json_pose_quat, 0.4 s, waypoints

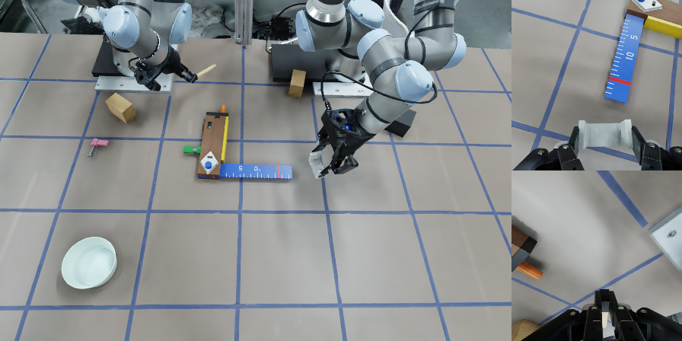R 134 -163 86, -38 37 -85, -70 -72 -1, 12. L 448 210 99, 5 -40 -92, -96 -27 6, 61. Camera 891 -2 803, -51 5 -86, 1 100 5
{"right": {"position": [0.134, -0.163, 0.086], "rotation": [0.106, -0.892, 0.360, 0.254], "gripper": 0.012}, "left": {"position": [0.448, 0.210, 0.099], "rotation": [0.148, 0.784, -0.586, 0.143], "gripper": 0.061}}

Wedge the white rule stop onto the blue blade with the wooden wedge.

{"right": {"gripper": 0.000}, "left": {"position": [0.431, 0.177, 0.050], "rotation": [0.187, 0.677, -0.688, 0.185], "gripper": 0.021}}
